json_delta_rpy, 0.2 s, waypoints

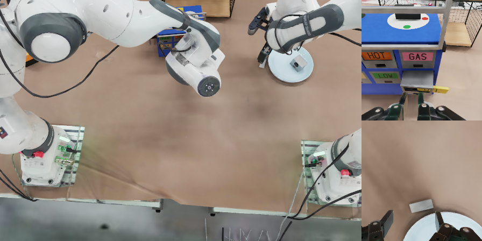R 401 -281 65, 0 1 -100, 85 -52 -1, 65. L 383 3 80, 74 13 -66, 18 -98 0, 16. Camera -250 19 1061, 34 2 -94, 6 -100 0

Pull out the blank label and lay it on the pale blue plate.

{"right": {"position": {"x": 4.1, "y": -5.7, "z": -7.1}, "rotation": {"roll": -1.1, "pitch": 0.2, "yaw": 14.4}}, "left": {"position": {"x": 11.1, "y": -6.1, "z": 0.1}, "rotation": {"roll": 0.1, "pitch": -0.8, "yaw": -1.8}, "grip": 0.20}}
